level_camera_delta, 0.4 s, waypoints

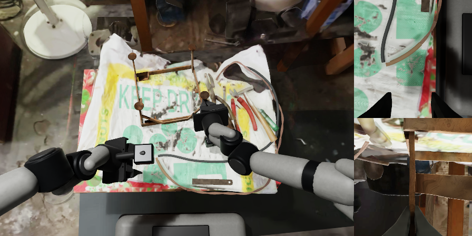R 87 725 337, -14 48 87, -98 5 -18, 3. L -102 657 125, 50 87 2, 4 0 -100, 34. Camera 833, 0 93 37, 100 0 0

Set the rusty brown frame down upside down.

R505508499500502500531 L500502497500500500501
